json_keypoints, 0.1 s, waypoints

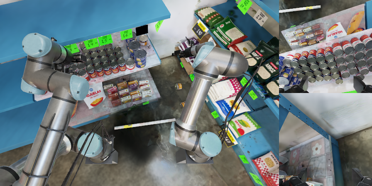R 759 -249 492, 33 61 -72, 22 -79 -58, 88. L 367 375 932, 47 1 -88, -3 100 0, 88. Camera -148 40 1589, 45 1 -89, 0 -100 -2
{"right": {"points": [719.2, -322.3, 577.8, 747.3, -206.2, 522.9, 770.4, -290.9, 460.8]}, "left": {"points": [309.6, 373.1, 1037.6, 365.1, 428.4, 932.0, 367.9, 320.9, 932.0]}}

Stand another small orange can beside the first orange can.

{"right": {"points": [691.1, -365.3, 473.8, 728.0, -256.1, 410.5, 720.8, -343.0, 347.7]}}
